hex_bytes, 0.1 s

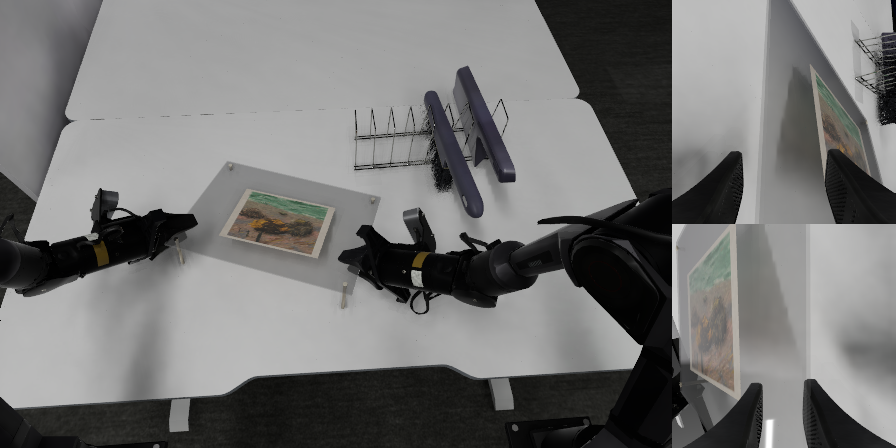R 28 650 296, -72 58 38, 45 81 -38, 21. L -269 640 356, 65 50 57, 59 -81 4, 45. Camera 701, 0 87 49, 100 0 0

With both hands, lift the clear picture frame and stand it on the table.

800800800800800800D578087FF8298008008008D1
